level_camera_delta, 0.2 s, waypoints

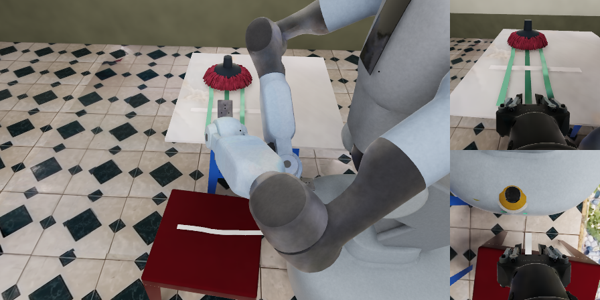R 149 881 533, 0 100 -1, 0 -1 -100, 40. L 4 681 793, 1 61 79, 100 0 -1, 32. Camera 692, 0 70 72, 100 0 0

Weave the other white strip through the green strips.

R500511500500501500501 L499505499500500500500
